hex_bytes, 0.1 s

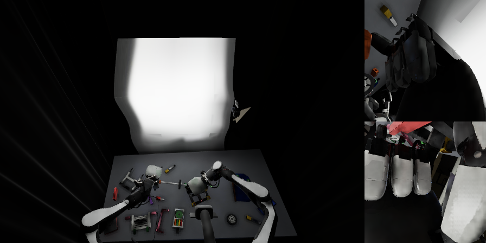R 82 1114 463, 9 97 -23, 92 0 39, 15, tips 32 94 73, 33 53 78, 25 75 10, 40 75 -2, 55 74 -18. L -178 1074 521, 51 86 1, 8 -6 99, 19, tips 35 -96 68, 35 -50 70, 16 -73 11, 30 -72 -4, 44 -72 -18. Camera 1193, -1 71 71, 100 2 0

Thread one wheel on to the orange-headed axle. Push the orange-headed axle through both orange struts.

85987F7B881B7F987EFFF800800800800800800800800800800800800800800800800800800800800800FFF800800800800800800800800800800800800800800800
